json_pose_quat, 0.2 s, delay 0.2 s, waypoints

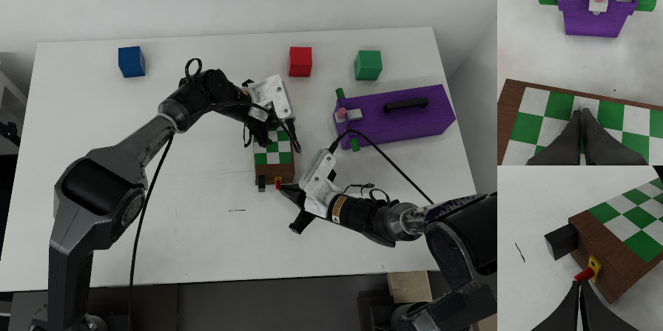R 263 -83 38, 48 66 -58, 81 -58 1, 0. L 403 -68 80, 12 -60 -79, -98 -19 0, 0. Camera 0 -1 853, 37 -1 -93, -3 -100 0
{"right": {"position": [0.263, -0.083, 0.038], "rotation": [0.205, -0.788, -0.409, -0.412], "gripper": 0.000}, "left": {"position": [0.403, -0.068, 0.080], "rotation": [0.203, 0.731, -0.603, 0.249], "gripper": 0.000}}

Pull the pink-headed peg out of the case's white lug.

{"right": {"position": [0.267, -0.088, 0.037], "rotation": [0.201, -0.794, -0.398, -0.413]}, "left": {"position": [0.391, -0.050, 0.099], "rotation": [0.142, 0.831, -0.500, 0.196], "gripper": 0.041}}
